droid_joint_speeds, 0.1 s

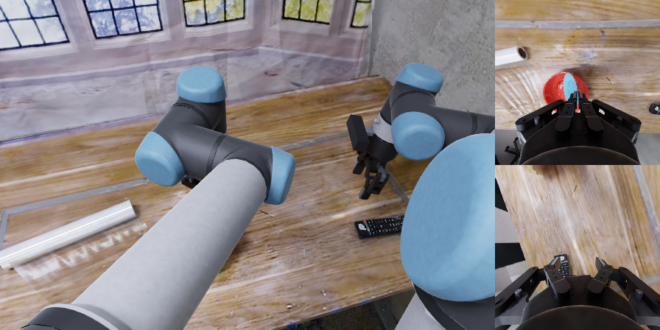R joints -212 -75 107 -114 -82 -103, 518 -375 116, -5 19 -98, 94 -33 -11, 75. L joints -219 -68 92 -113 -90 -39, 563 -25 158, -1 1 -100, 0 -100 -1, 4. Camera 110 30 793, 61 -18 -77, -29 -96 0

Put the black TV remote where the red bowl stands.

[-0.11, -0.07, 0.23, -0.50, -0.33, -0.32, 0.12, -0.37, 0.22, -0.22, 0.82, 0.69, -0.50, 1.00]
